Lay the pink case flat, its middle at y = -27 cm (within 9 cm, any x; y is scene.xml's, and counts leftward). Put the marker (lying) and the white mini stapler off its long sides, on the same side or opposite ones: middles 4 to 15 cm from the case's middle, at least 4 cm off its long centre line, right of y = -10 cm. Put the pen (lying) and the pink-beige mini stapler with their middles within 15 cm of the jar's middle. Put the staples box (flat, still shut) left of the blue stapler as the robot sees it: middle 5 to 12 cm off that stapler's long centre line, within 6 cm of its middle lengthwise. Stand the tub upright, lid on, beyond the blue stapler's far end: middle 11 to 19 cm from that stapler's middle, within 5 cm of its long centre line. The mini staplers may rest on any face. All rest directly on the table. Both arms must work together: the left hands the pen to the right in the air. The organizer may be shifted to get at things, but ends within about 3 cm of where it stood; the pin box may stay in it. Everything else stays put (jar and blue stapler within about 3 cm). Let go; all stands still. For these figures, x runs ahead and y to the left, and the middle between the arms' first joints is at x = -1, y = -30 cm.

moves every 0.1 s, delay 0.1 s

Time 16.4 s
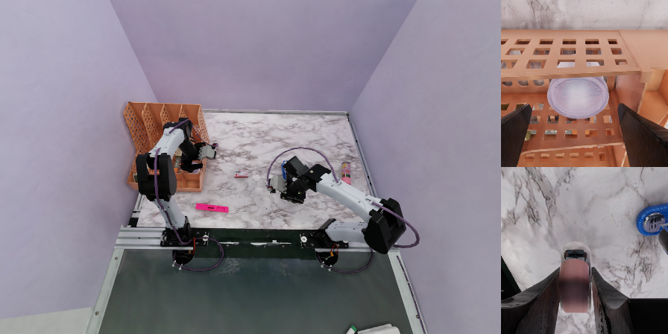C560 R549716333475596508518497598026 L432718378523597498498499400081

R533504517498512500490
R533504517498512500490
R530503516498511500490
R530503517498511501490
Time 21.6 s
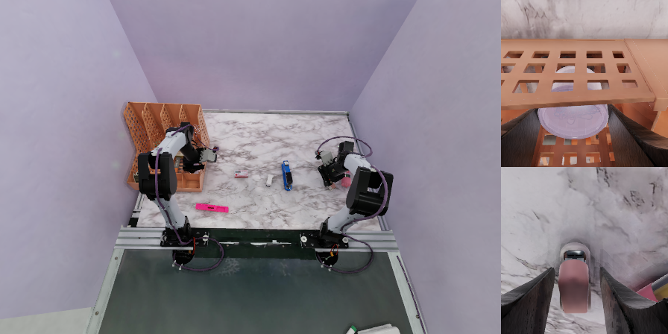C560 R599732362489597523587498549042 L432724378523597499497500400060

L500499498499500500493
L501499498
L500494498
L500490498
L500478499
L500467499
L501454500500500498490
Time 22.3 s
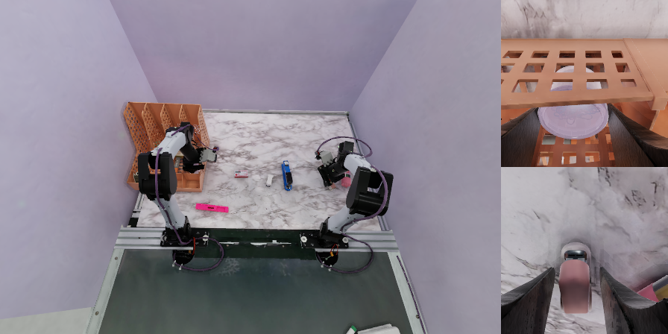C560 R599732362489597523587498549042 L432723378523597499497499400060

L501447499501500497490
L502443494502501494490
L504440490503501491490
L504444488504501490490
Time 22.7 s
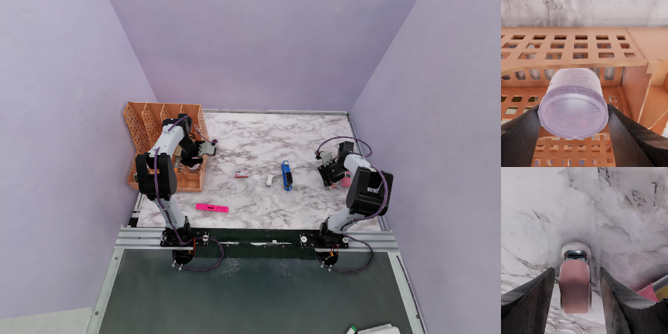C560 R599732362489597523587498549042 L433712380525597500497501400060

L511445487505501490490
L520448485505501489490
L534460484504501491490
L544470483503500493490
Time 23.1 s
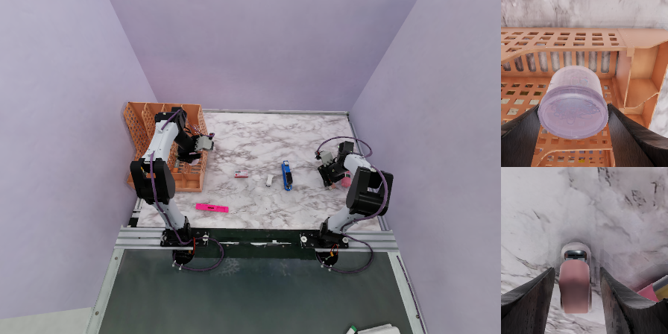C560 R599732362489597523587498549042 L435701378532595504497505400060

L551478483502500495490
L551488489500496495490
L546495496498491496490
L542498504499487497490
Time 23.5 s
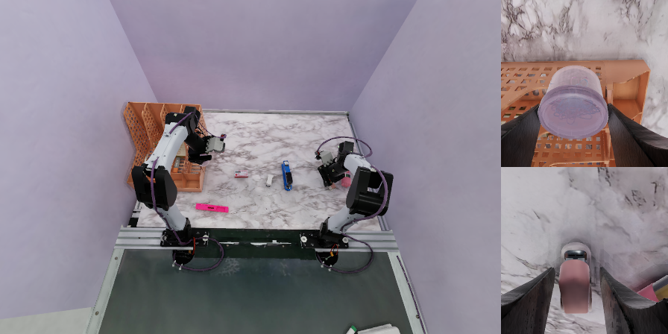C560 R599732362489597523587498549042 L450697374534594504494506400060

L540502514499484498490
L538506522498481499490
L536508529498479501490
L525501528501482501490
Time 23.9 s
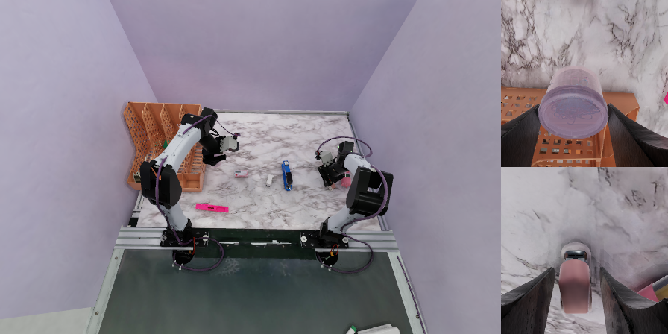C560 R599732362489597523587498549042 L463700375535594503504501400060

R500494500 L525497529502482501490
R500488499 L527495529502482500490
R500483499 L533498533502480501490
R501482501 L527499525502484500490
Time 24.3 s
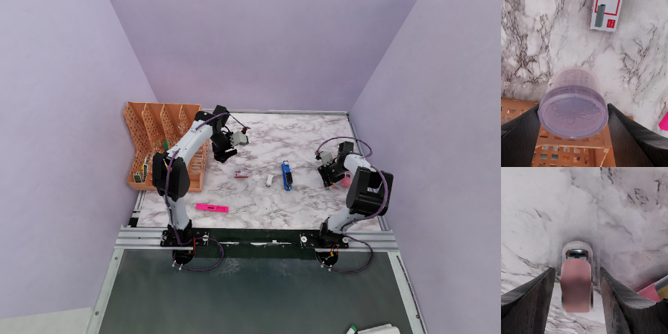C560 R599732361489597522587499549042 L472703381532594506518500402060

R502468504 L527500524501484501490
R503455507504500500500 L527499526501482501490
R503444507505500499500 L533498532501481501490
R503454505504500499500 L524499522500485501490
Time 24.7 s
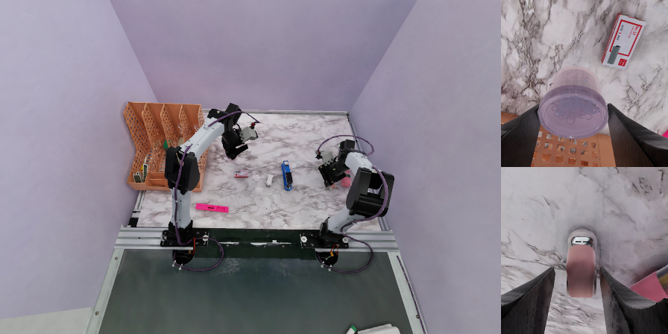C560 R599727361489597520587500549042 L482707388530595509531499405060

R497455502504500501500 L521507516499486501490
R492455500503500502500 L517512514499486501490
R491454502504500502500 L518511517500487501490
R480454509508499504500 L518517518501490501490
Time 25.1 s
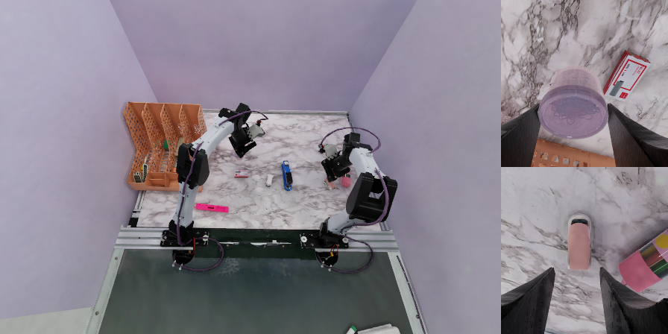C560 R599717362489597522587499549042 L489712393527596509542497409060

R469459512510499507500 L516519517503492500490
R459463515512499509500 L513520516504493500490
R458464518513500510500 L510516516505494499490
R462465519514501510500 L507515513504496499490
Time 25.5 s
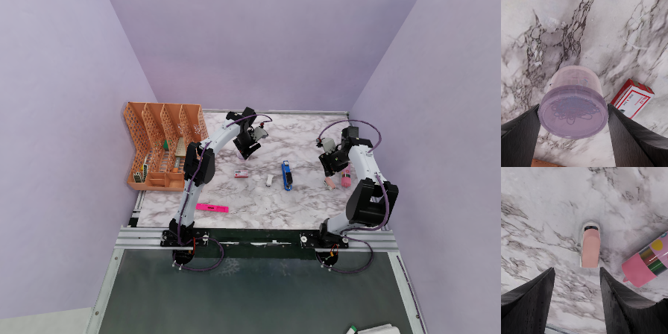C560 R591708364485595527585499552042 L494720395526596510548496412060

R467466521514502509500 L504513509503497500490
R473469521514503508500 L503510508503497500490
R477471520513502507500 L503506508503498500490
R483473518512502506500 L503504507503498500490
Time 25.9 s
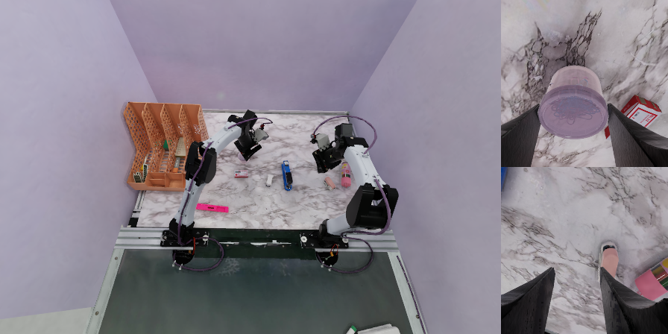C560 R583704367479592533585500553042 L495725396526596511549496413060

R485474517511502505500 L503503506503498500490
R487474517511502505500 L502503506
R486474517511501505500 L502504505
R487474516511501504500 L502504505
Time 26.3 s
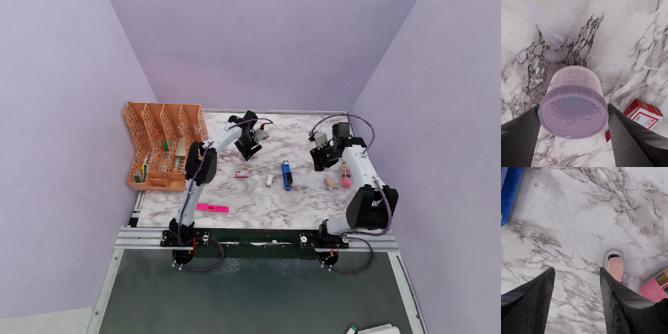C560 R579703369477591536585501552042 L495726397526596511550497413060

R487473516512501504500 L502505505
R487473516512501504500 L502506505
R489474515511501504500 L502506505
R492476514510501504500 L502506505
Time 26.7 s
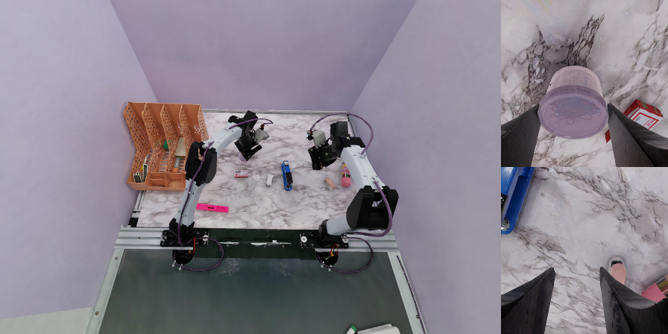C560 R577702370476589538585500552042 L495726397525596512550497414060

R494478513509501503500 L502506505
R495478512509501503500 L502506505
R495478512509501503500 L502506505
R495478512509501503500 L502506505
R495478511508500503500 L502506505
R495478511508500503500 L502506505
R495478511508500503500 L502506505
R495479511508500503500 L502506505
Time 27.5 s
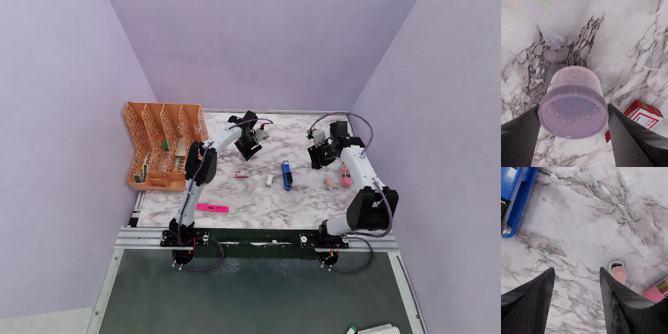C560 R576701371476589540586500552042 L495726397525596512550497414060

R496480510508500503500 L502506505
R496480510508500503500 L502506505
R496480510508500502500 L502506505
R496480510508500502500 L501506505
R496480510508500502500 L501506505
R496480510508501502500 L502506505
R496480510508501502500 L502506505
R496480510508501502500 L502506505
R496480510508500502500 L501506505
R496480510508500502500 L502506505
R497481510507500502500 L502506505
R497484509506500502500 L501506505
R497485508506500502500 L502506505
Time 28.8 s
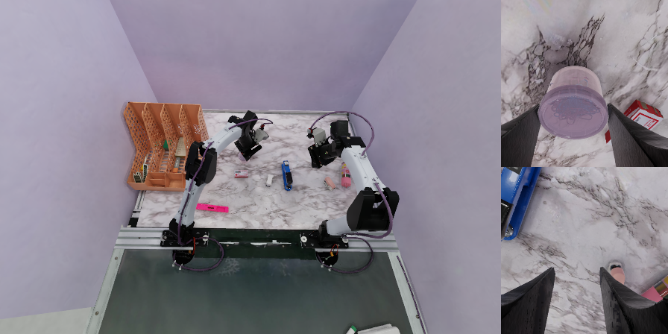C560 R576700371475588542586500552042 L495726397526596512550497414060

R497487507505500502500 L501506505
R497487507505500502500 L501506505
R497487507505500502500 L501506505
R497487507505500502500 L502506505
R497487507505500502500 L502506505
R497488507505500502500 L501506505
R498490505504500501500 L501506505
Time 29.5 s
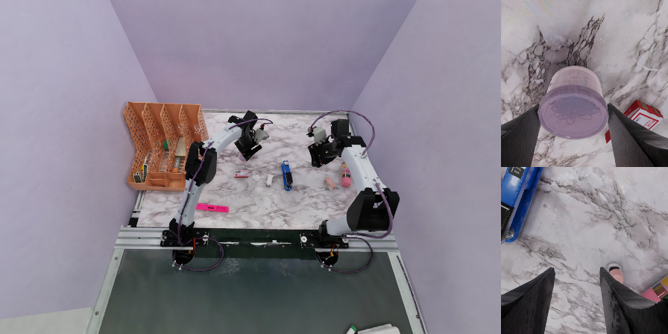C560 R576698372475587543586499552042 L495726397526596512550497414060

R499495503 L501506505
R499498501 L501506505
L501506505
L501506505
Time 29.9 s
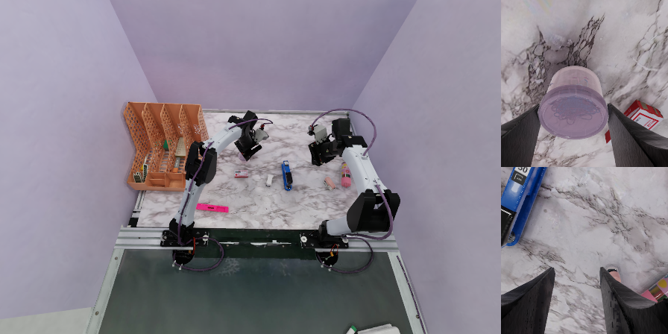C560 R575696373474585545586499552042 L495726397526596512550497414060

L501509505
L501511505
L501511505
L501511505
L501511505501499500518
L501511505501500500518
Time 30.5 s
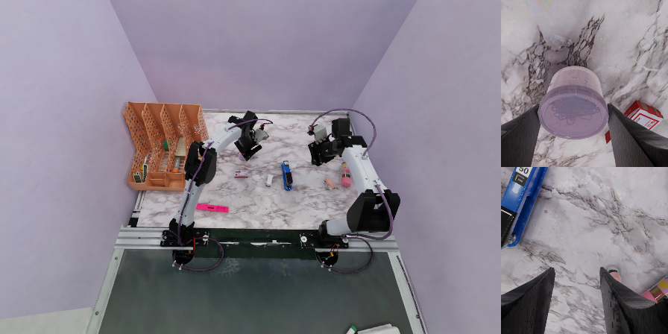C560 R575696373474585546586498552042 L495726397526596513550498414062

L501510504500500500515
L501504504
L501500505
L501498505
